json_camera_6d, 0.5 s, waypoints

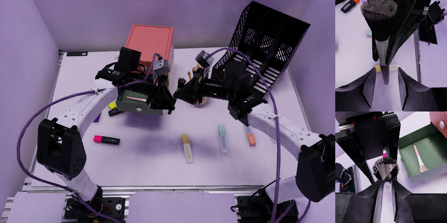R 32 -62 825, -95 -19 26, 32 -53 79, 12. L 16 -30 849, 95 24 21, 1 64 -77, 35. Camera 942, -3 -53 -85
{"right": {"position": [0.032, -0.062, 0.825], "rotation": [0.011, -0.826, -0.563, 0.319, -0.531, 0.785], "gripper": 0.012}, "left": {"position": [0.016, -0.030, 0.849], "rotation": [0.321, -0.734, -0.599, 0.014, 0.636, -0.772], "gripper": 0.035}}

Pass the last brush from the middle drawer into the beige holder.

{"right": {"position": [0.133, -0.133, 0.835], "rotation": [0.053, -0.839, -0.541, 0.789, -0.298, 0.538], "gripper": 0.000}, "left": {"position": [-0.061, -0.043, 0.878], "rotation": [0.593, -0.576, -0.562, 0.114, 0.752, -0.650], "gripper": 0.035}}
